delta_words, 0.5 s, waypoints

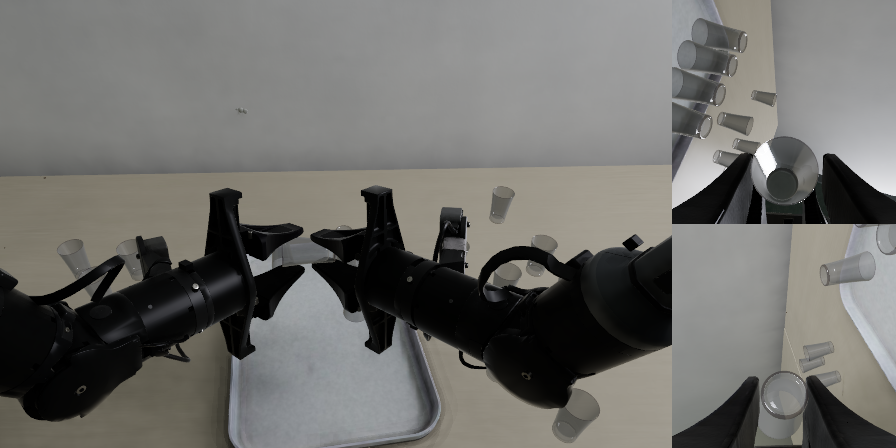R -14 317 350, -70 22 68, 2 96 -28, 25. L -55 313 346, 63 23 74, 1 -96 28, 38. Camera 462, -1 63 78, 100 2 0

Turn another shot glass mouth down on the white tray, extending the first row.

R right 43 down 10 near 11 tipaway 12 ccw 8 tipright 22 close 3 L left 128 away 20 tipaway 4 cw 2 tipleft 23 open 7
